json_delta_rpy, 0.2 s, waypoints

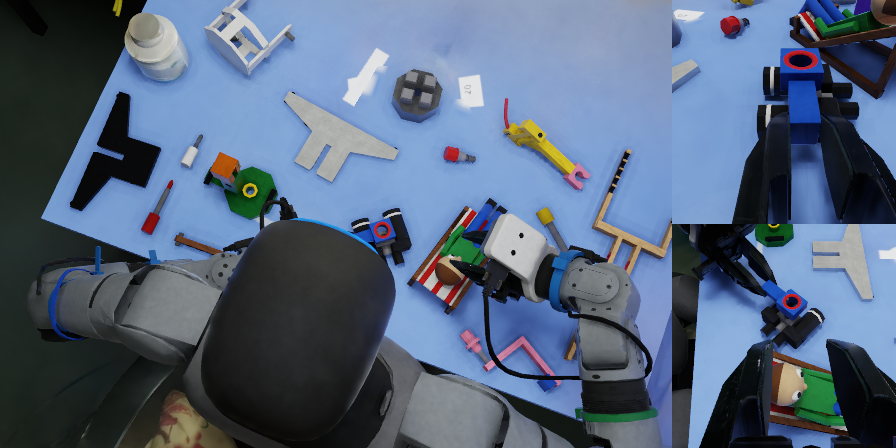R 190 -112 145, 8 81 -58, 99 -10 -1, 30. L 169 23 41, 62 -73 -30, -76 -65 0, 16. Camera -14 -32 1008, 20 8 -98, 36 -93 0

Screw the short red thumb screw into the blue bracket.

{"right": {"position": {"x": -0.1, "y": 0.0, "z": -0.1}, "grip": 0.38}, "left": {"position": {"x": -4.9, "y": -4.3, "z": 1.2}, "rotation": {"roll": -0.8, "pitch": 0.2, "yaw": -0.8}, "grip": 0.00}}
